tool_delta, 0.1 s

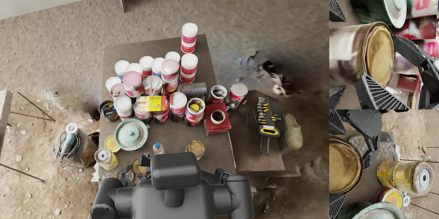R -176 1321 259, -69 72 8, 10 -1 99, 101. L -164 1390 257, 57 33 75, 80 -1 -60, 108. Camera 1443, -2 90 43, 100 2 0

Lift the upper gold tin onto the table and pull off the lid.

R500500500500500500483 L500500500499500500477
